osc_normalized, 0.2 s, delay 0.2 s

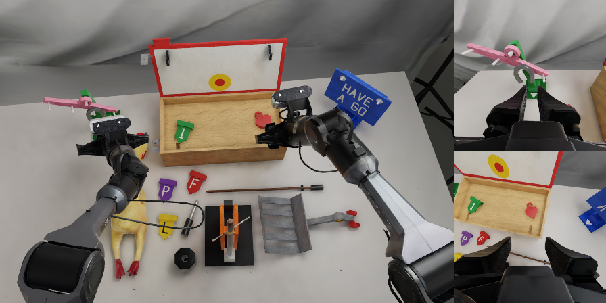R 467 -129 187, 46 16 -87, 17 -98 -9, 60. L 551 292 123, 84 37 -41, 27 -92 -28, 19. Camera 94 30 899, 43 -4 -90, -9 -100 0

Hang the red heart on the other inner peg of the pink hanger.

[0.093, 0.061, -0.083, -0.049, -0.071, -0.173, -0.24, 0.002, -0.001, 0.000, 0.000, 0.000, 0.000, 0.61]
